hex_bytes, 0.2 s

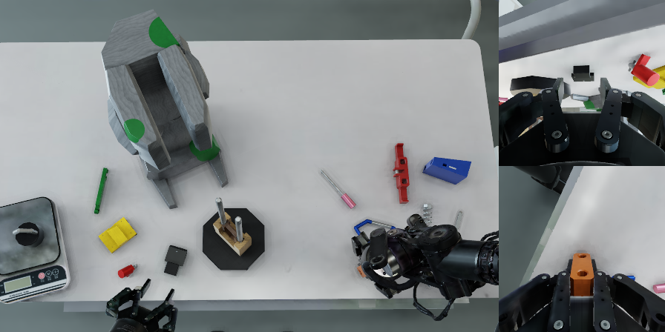R 242 1154 112, -1 100 0, -50 -1 87, 24. L -181 1136 68, 29 65 70, -93 0 38, 48. Camera 1183, 0 96 28, 100 0 0

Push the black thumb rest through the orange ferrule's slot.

84F8136717CF85C84CFFF7FB7FD8DE7FF7F87F5759
